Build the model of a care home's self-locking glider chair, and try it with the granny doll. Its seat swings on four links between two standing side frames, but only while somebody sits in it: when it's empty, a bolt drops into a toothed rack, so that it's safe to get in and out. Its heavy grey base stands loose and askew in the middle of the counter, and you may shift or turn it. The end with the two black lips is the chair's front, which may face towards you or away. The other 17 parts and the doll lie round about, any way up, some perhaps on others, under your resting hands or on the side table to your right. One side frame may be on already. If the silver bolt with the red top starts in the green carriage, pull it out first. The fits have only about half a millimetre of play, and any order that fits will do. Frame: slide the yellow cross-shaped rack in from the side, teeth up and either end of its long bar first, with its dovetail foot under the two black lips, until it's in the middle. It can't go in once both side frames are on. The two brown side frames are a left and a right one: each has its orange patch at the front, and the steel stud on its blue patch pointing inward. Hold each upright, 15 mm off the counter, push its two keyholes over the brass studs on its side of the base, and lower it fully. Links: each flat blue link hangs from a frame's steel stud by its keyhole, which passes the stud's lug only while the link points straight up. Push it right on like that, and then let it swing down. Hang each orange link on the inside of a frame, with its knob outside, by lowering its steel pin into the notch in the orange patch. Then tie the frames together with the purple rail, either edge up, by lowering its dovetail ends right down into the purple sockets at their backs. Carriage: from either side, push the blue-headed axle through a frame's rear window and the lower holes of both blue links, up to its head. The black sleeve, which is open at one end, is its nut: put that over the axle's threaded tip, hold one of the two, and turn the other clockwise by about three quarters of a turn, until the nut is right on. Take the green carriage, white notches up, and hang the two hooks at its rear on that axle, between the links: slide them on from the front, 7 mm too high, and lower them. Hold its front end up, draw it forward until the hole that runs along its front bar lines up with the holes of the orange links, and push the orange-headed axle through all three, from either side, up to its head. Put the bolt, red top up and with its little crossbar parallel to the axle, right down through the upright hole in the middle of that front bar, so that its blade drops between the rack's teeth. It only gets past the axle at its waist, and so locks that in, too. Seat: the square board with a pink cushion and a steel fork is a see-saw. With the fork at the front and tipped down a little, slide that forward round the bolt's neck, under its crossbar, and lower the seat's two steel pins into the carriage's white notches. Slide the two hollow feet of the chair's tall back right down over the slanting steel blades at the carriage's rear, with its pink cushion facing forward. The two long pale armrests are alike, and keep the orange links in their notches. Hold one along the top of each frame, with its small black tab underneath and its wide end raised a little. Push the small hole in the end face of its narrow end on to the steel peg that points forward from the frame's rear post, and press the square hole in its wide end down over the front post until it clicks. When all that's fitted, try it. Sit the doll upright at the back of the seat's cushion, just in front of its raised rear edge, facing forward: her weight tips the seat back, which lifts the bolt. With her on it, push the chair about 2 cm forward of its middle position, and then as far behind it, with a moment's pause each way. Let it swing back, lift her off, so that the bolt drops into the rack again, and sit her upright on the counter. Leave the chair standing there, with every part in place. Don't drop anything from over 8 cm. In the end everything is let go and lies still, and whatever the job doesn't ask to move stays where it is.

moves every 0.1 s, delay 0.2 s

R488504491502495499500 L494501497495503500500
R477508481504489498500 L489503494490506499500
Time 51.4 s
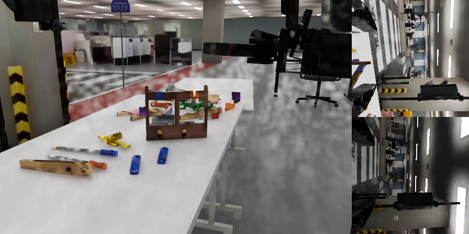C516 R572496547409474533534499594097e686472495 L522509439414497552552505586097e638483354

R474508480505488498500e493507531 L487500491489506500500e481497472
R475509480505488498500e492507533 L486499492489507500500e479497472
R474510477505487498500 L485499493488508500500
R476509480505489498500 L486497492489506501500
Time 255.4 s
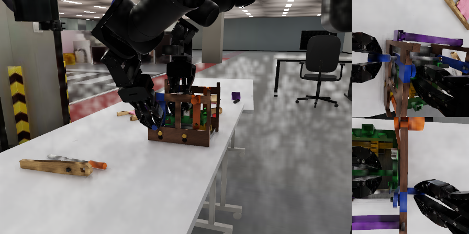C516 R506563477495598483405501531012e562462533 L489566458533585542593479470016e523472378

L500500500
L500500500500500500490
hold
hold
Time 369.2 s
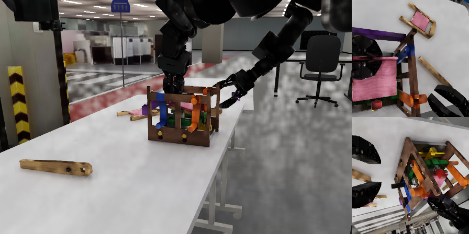C516 R537561514418549471443423529037e640465561 L502549481497584554593522470007e531481371

hold
L501503500499500496494
L500506500498500493494
L495506501498500494494
L496505501498500495494
L496505500498500495494
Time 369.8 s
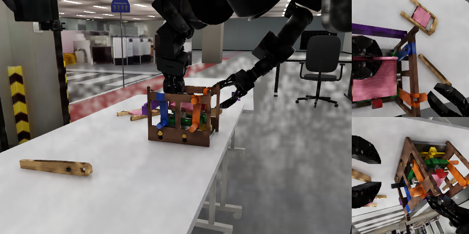C516 R537561514418549471443423529037e640465561 L503550482503585552594515469007e530481373

L497507500497500494494
L496507500497499493494
L497506500498500494494
L497504499
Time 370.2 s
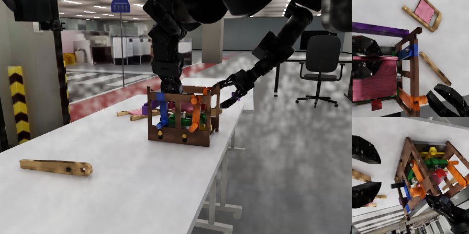C516 R537561514418549471443423529037e640465561 L502552482511586549595506469007e529480377

L498502499
hold
hold
L500501499500500501520
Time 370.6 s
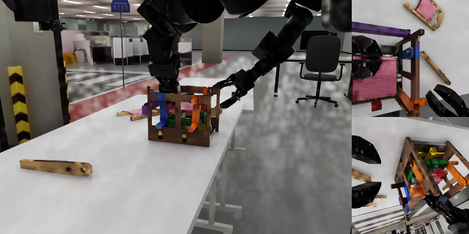C516 R537561514418549471443423529037e640465561 L501553482514586549595502469007e528479379

L500501499500500501520
L500500499500500500516
L500501499499500500507
hold
hold
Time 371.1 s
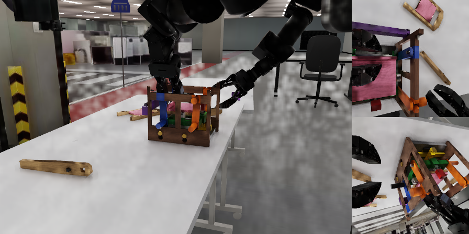C516 R537561514418549471443423529037e640465561 L501553482514586549595502469025e528479379

hold
hold
R492499506496507500500 L498492496
R485499512492514500500 L497485492
R481499515491516500500 L496477489
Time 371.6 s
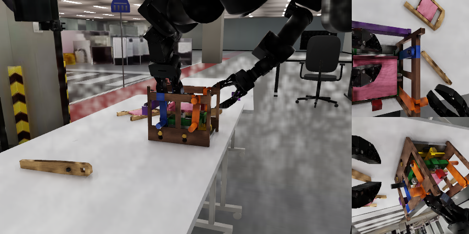C516 R536561514418549472444423531037e640465560 L501553482514587548595502469026e528479378

R482500515491516500500 L496473487
R482499515491517500500 L495470486
R483500515490517500500 L495470485
R482499514490517501500 L497481492
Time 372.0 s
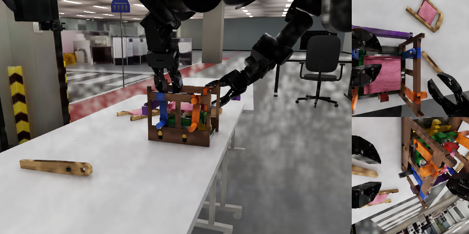C516 R529560520413547485453429553037e640471558 L500545476514587548595502469026e526476374

R482500515491517500500 L499493499
R482500515491517500500 L502499501
R481498515491517500500
R481498515491517500500
